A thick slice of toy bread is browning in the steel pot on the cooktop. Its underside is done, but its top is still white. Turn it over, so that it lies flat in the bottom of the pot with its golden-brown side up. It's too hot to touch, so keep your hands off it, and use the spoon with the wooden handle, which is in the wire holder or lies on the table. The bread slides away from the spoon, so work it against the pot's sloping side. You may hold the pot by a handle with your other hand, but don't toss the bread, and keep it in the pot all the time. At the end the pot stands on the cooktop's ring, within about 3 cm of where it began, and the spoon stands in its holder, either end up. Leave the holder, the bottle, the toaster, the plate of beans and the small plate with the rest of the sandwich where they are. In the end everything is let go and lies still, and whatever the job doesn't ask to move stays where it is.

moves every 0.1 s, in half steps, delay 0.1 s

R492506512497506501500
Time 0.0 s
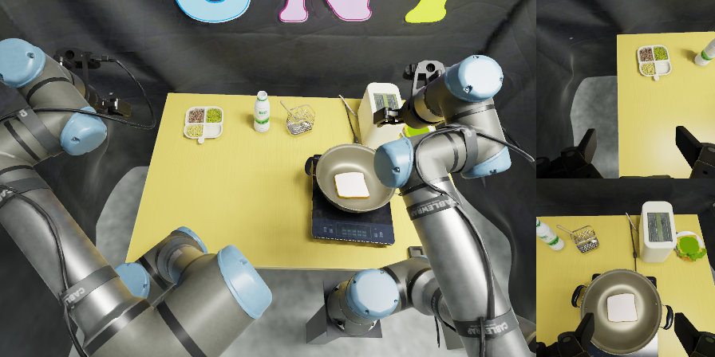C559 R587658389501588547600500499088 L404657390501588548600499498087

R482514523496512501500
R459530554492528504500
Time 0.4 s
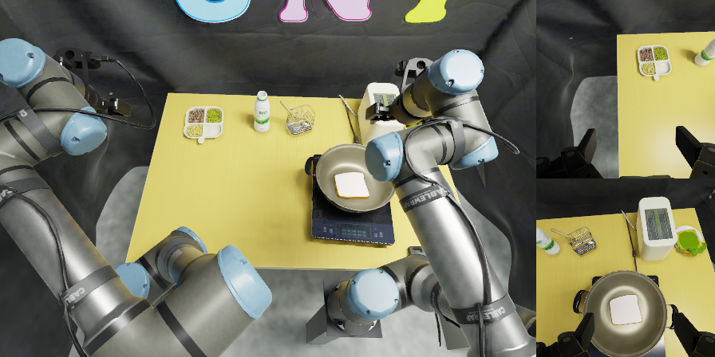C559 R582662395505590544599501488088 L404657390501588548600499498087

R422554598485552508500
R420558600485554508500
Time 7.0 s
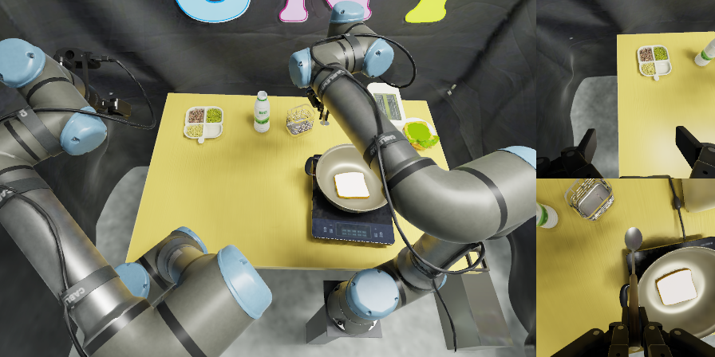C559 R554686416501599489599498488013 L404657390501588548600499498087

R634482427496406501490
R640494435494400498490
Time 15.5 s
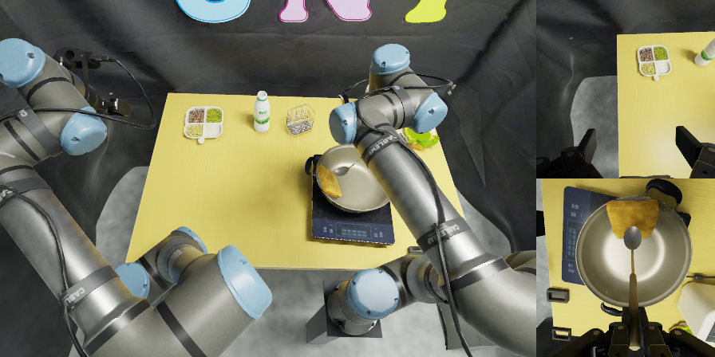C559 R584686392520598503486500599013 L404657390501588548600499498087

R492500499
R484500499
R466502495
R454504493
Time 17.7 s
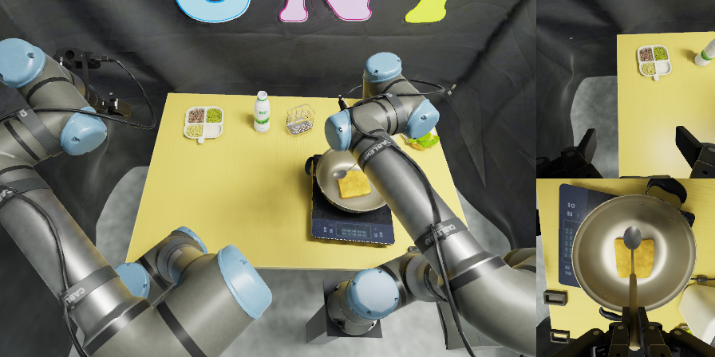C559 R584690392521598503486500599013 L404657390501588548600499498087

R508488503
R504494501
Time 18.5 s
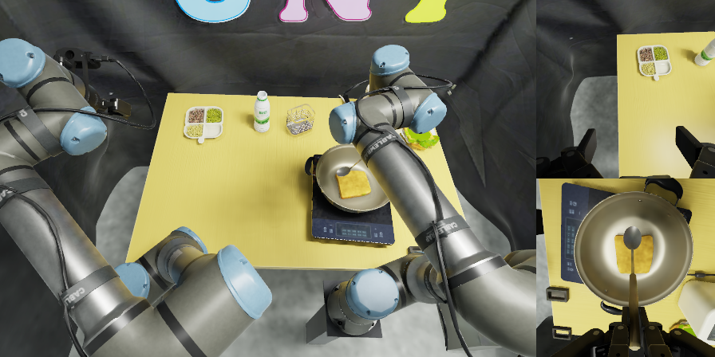C559 R585687392521598502489500599013 L404657390501588548600499498087

R470486515500578500490
R449482525498598499490
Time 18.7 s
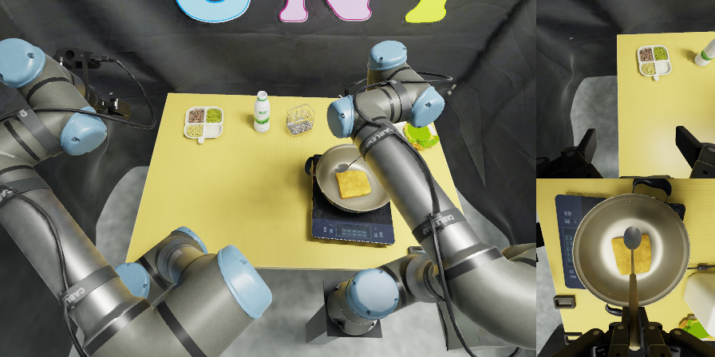C559 R583686393521598498507500600013 L404657390501588548600499498087

R440482528499600497490
R425482536499602497490
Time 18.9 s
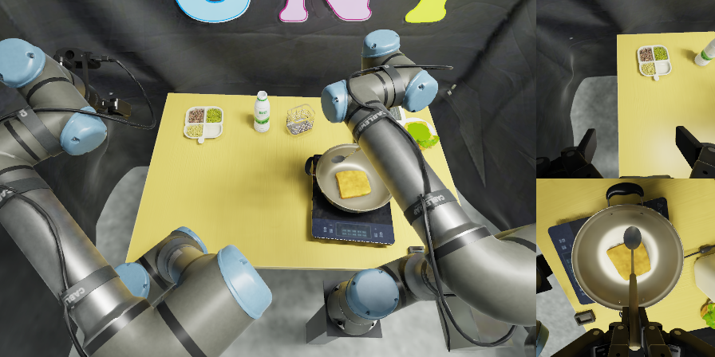C559 R579685396519598492537501593013 L404657390501588548600499498087

R416482541499602497490
R406486553498600499490
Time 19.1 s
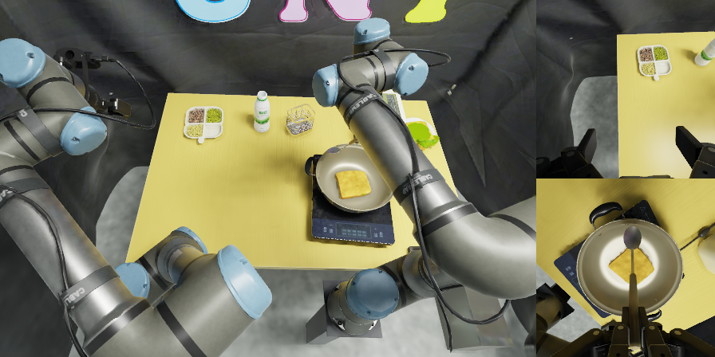C559 R572683399517598485565500576013 L404657390501588548600499498087

R404490558498598499490
R406500565498594499490
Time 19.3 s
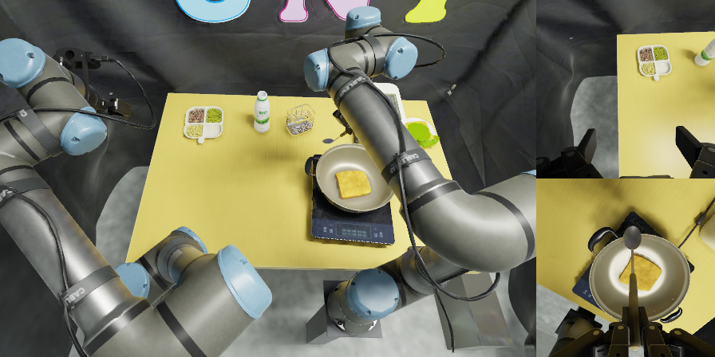C559 R564682404511597481586500552013 L404657390501588548600499498087

R406506572498590499490
R411516577498584499490
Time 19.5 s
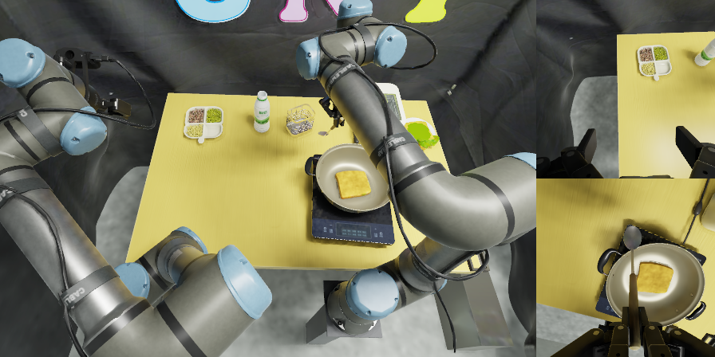C559 R555682410505597478597500524013 L404657390501588548600499498087

R414522581498580499490
R420526587497578501490
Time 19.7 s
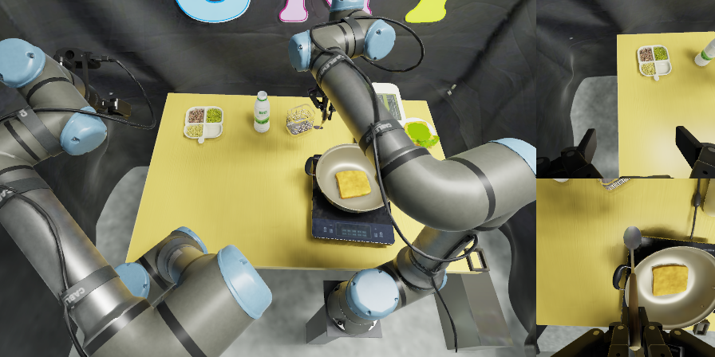C559 R547683417499597476600500498013 L404657390501588548600499498087

R422528594497576501490
R426528602499576502490
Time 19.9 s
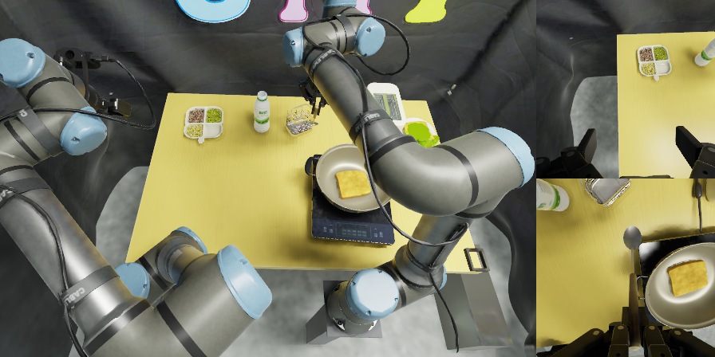C559 R540685425493597477596500474013 L404657390501588548600499498087

R429528605498576499490
R432528612497578501490
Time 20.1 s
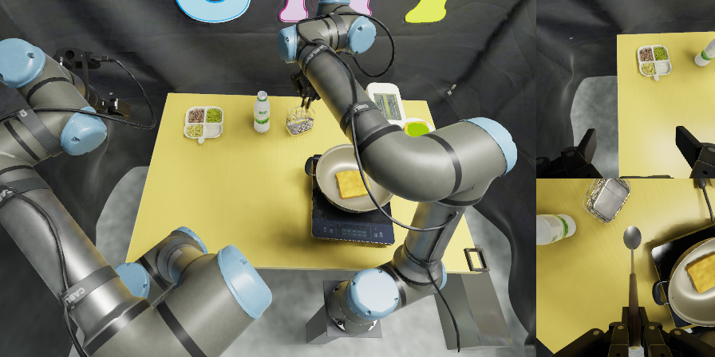C559 R533688434488597479587501452013 L404657390501588548600499498087

R436528615497578501490
R448526609499570502490
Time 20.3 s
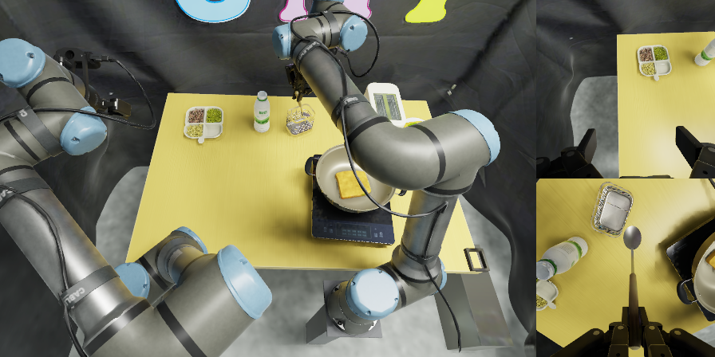C559 R527690444482597482573500432013 L404657390501588548600499498087

R457522597500560500490
R473516569498542499490
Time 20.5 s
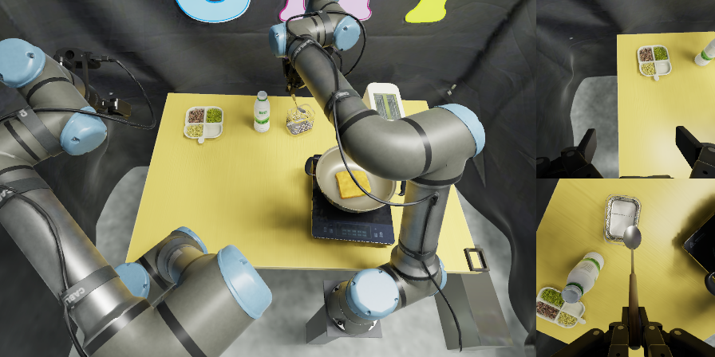C559 R522693454479597486556500417013 L404657390501588548600499498087

R482510547498528499490
R494504519500512500490
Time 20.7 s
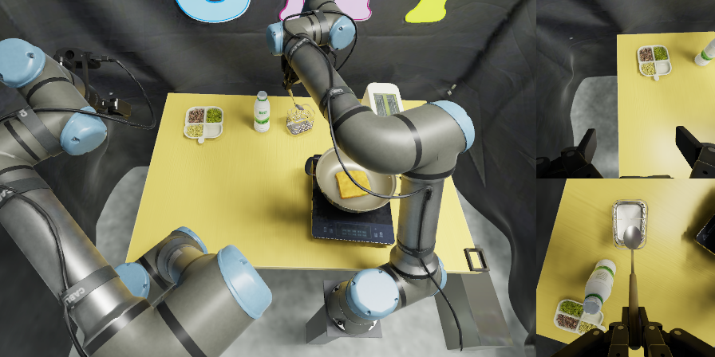C559 R520694460477597488545500411013 L404657390501588548600499498087

R497502508
hold
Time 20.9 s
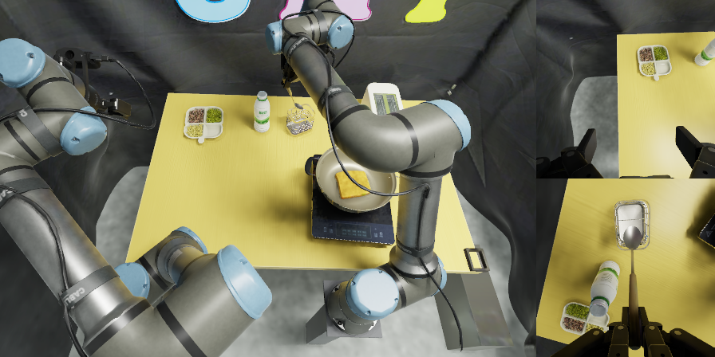C559 R519694462477597489542500409013 L404657390501588548600499498087

hold
hold
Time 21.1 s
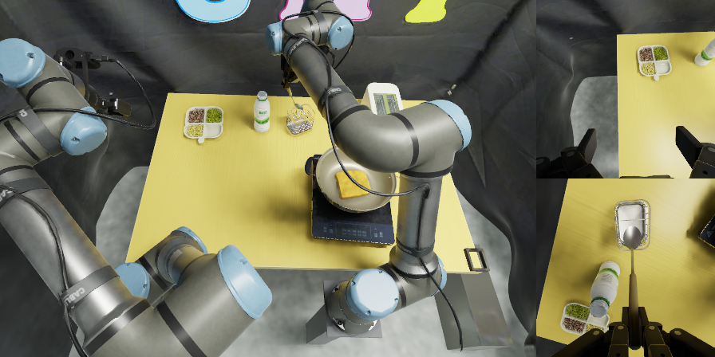C559 R519694462477597489542500409013 L404657390501588548600499498087

R503512499499496504490
R507524498496492507490
R508552501496492507490
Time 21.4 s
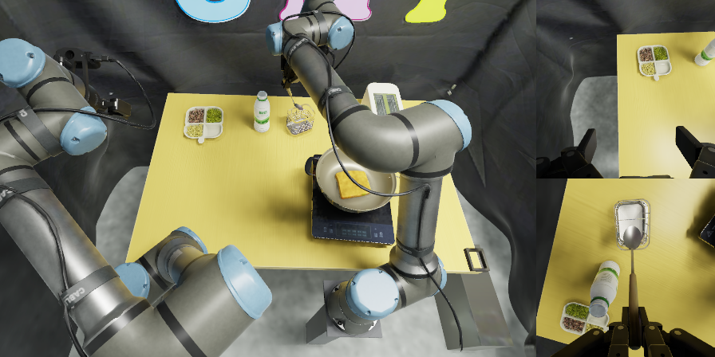C559 R520695462476596489543500410013 L404657390501588548600499498087

R510574501496494505490
R509590503500498500490
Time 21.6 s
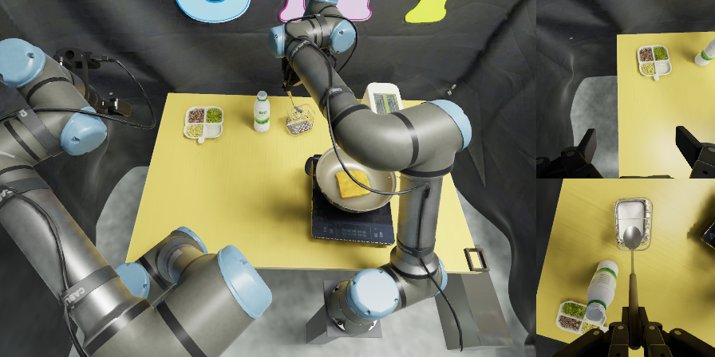C559 R520700462474596487545500411013 L404657390501588548600499498087

R513590506501498496490
R515586507503500491490
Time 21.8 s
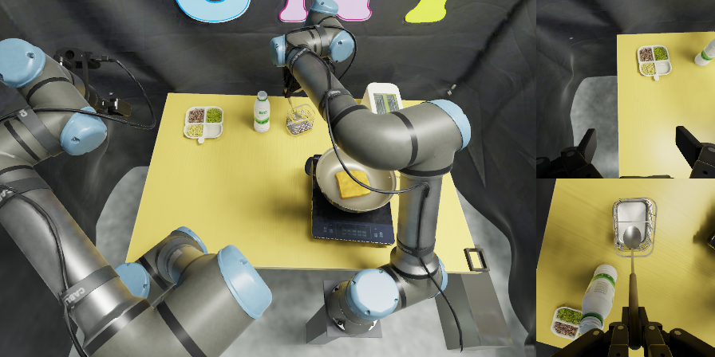C559 R521707462474596487546500411013 L404657390501588548600499498087

R515580507506500489490
R511566506505500491490
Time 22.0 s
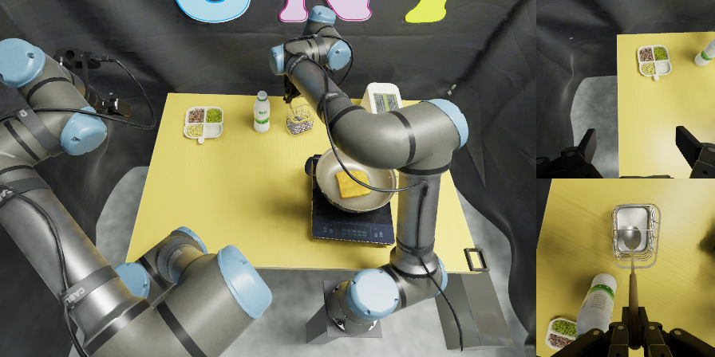C559 R523715463477597488546500411013 L404657390501588548600499498087

R509554505503500492490
R505536504502500494490
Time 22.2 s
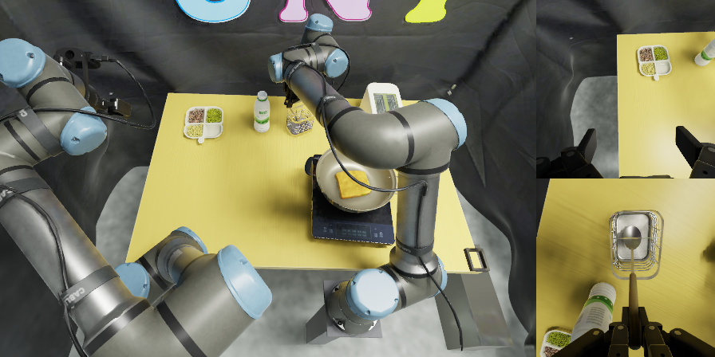C559 R524720463479597490546501411013 L404657390501588548600499498087

R504528501
R500514500
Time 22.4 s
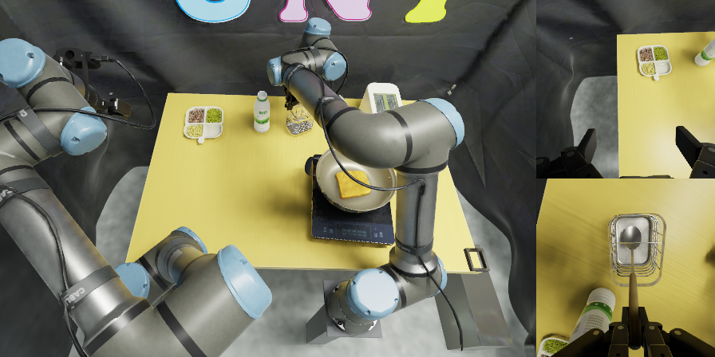C559 R524723464481598490546500411013 L404657390501588548600499498087

R500506500
R500504500
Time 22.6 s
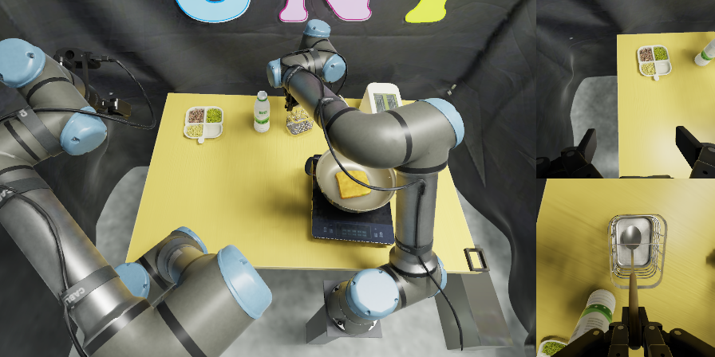C559 R524724464481598491546501411013 L404657390501588548600499498087

R500504500
R500504500
hold
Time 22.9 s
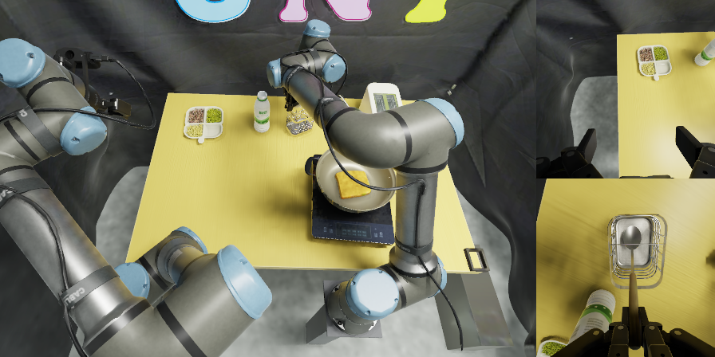C559 R524724464481598491546500411013 L404657390501588548600499498087

hold
R500502500501500498530
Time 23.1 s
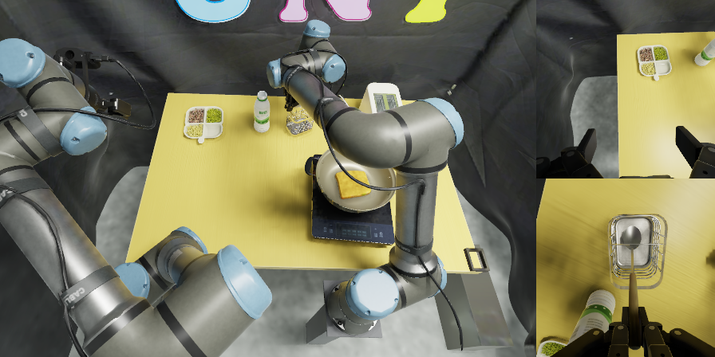C559 R524725464481598491546500411013 L404657390501588548600499498087

R500500500501500498530
R500500500501500498530
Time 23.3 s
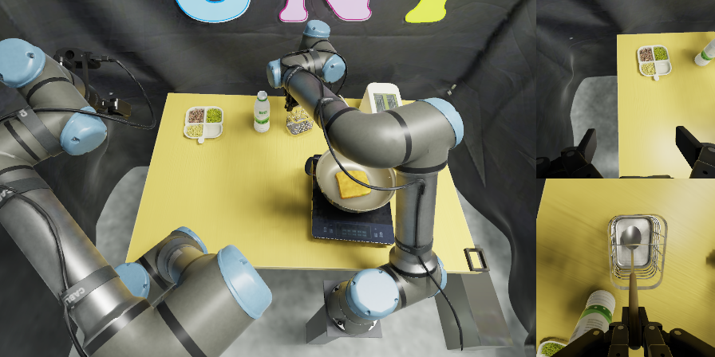C559 R525725464482598491546500411018 L404657390501588548600499498087

R500498500500500500519
R500500500500500500507
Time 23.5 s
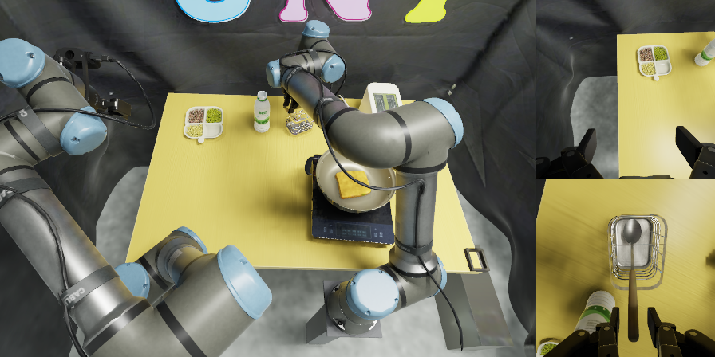C559 R524725464482598491546500411039 L404657390501588548600499498087

hold
hold
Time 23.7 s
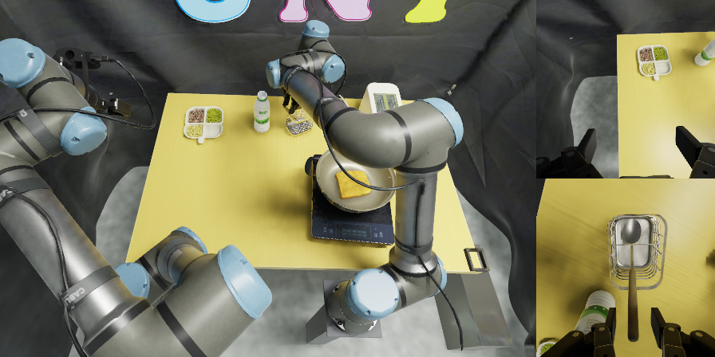C559 R524725464482598491546500411043 L404657390501588548600499498087

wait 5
R502488501
R504476501
R509448505
R515428507
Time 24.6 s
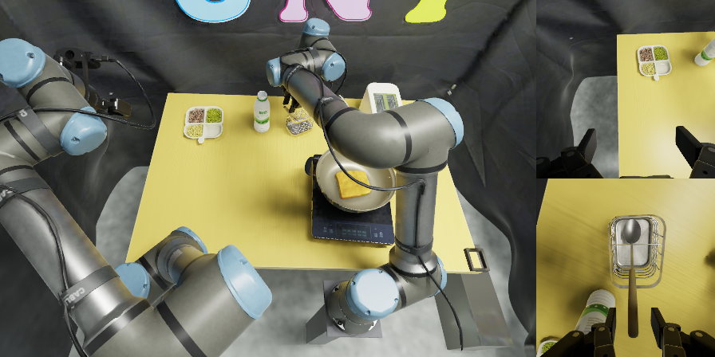C559 R525722464482598491546500411043 L404657390501588548600499498087

R515406507500500500513
R515396507500500500513
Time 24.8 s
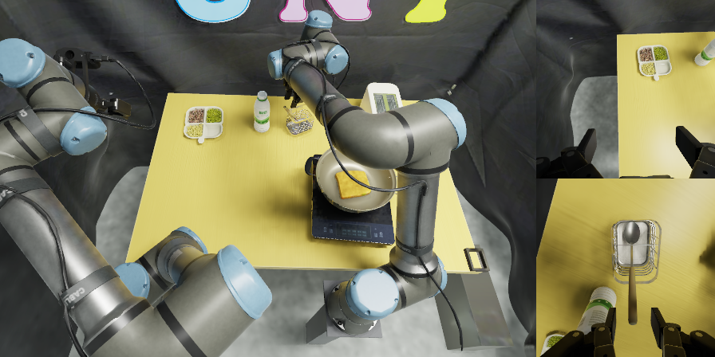C559 R526716465482598491546500411043 L404657390501588548600499498087

R511414506500500500518
R509438503500500500506
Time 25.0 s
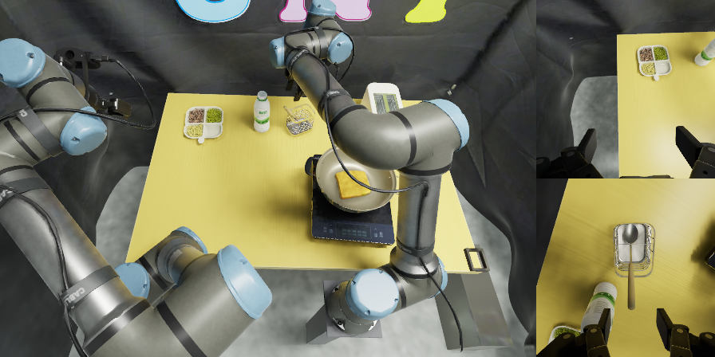C559 R527707465482598491546500411055 L404657390501588548600499498087

R504472499500500500505
R502484501
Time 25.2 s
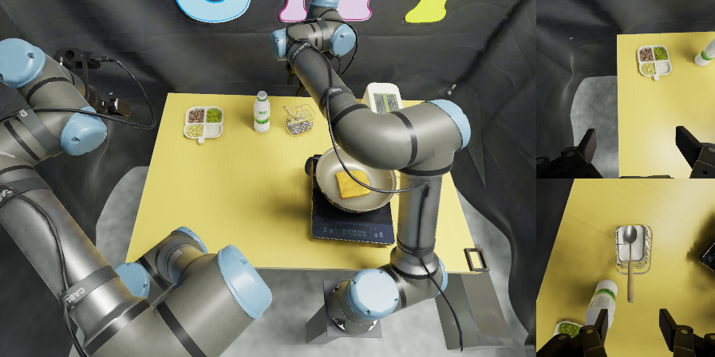C559 R528702466482598490546500411061 L404657390501588548600499498087

hold
hold
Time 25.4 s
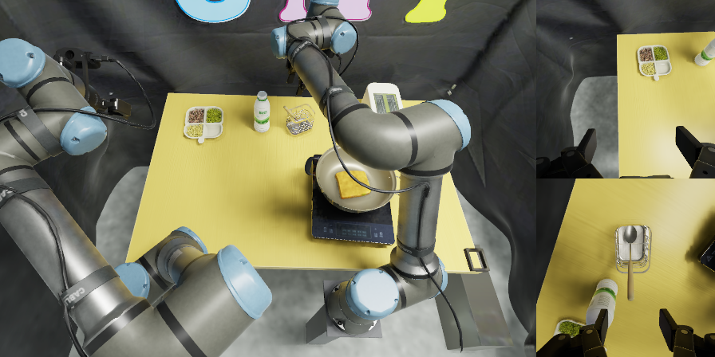C559 R528701466482598490546500411061 L404657390501588548600499498087

hold
hold
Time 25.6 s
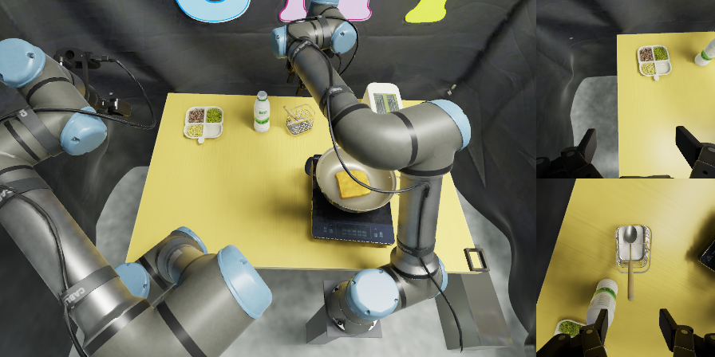C559 R528701466482598491546500411061 L404657390501588548600499498087

hold
hold
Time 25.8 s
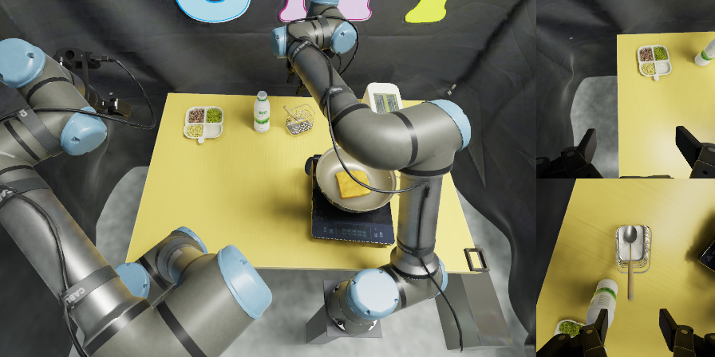C559 R528701466482598491546500411061 L404657390501588548600499498087

hold
hold
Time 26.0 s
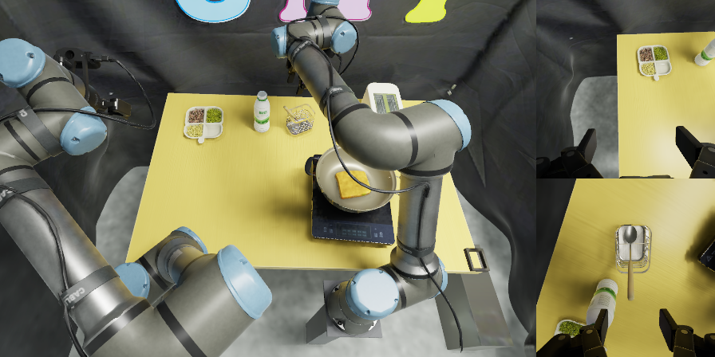C559 R528701466482598491546500411061 L404657390501588548600499498087

hold
hold
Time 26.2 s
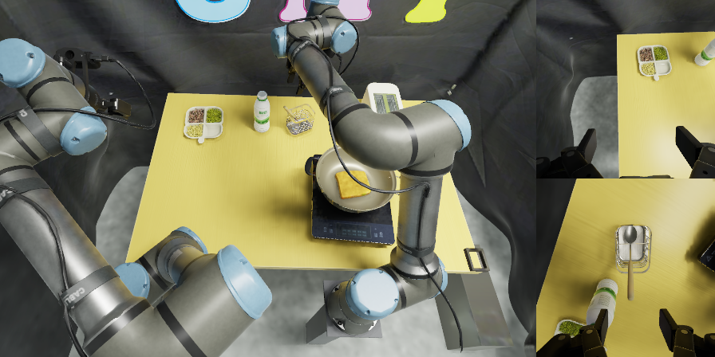C559 R528701466482598491546500411061 L404657390501588548600499498087

hold
hold
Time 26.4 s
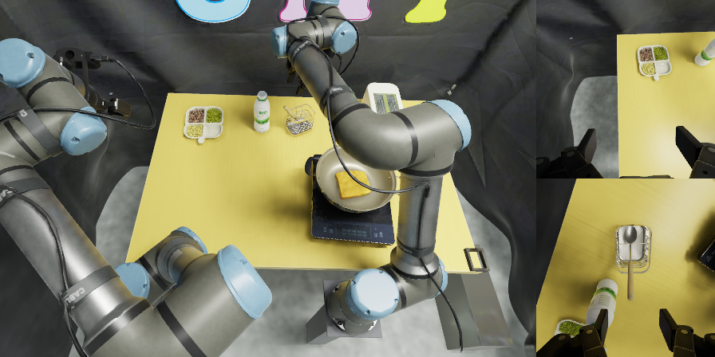C559 R528701466482598491546500411061 L404657390501588548600499498087

done
